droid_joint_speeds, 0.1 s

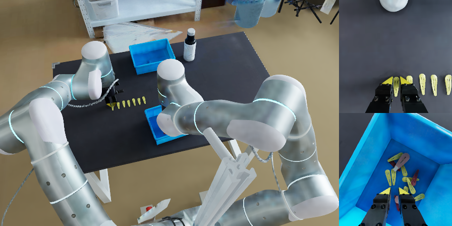R joints 76 -71 -40 113 14 49 90, 490 -8 38, 0 0 -100, -83 -55 0, 15. L joints -15 -54 29 80 27 38 -12, 679 248 13, 0 0 -100, -4 -100 0, 12. Camera -108 146 1091, 52 -13 -85, -25 -97 0

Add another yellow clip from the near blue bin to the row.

[-0.07, -0.06, 0.01, 0.00, 0.01, 0.10, -0.03, 0.84, 0.00, 0.00, 0.00, 0.00, 0.00, 0.00, 0.00, 0.92]
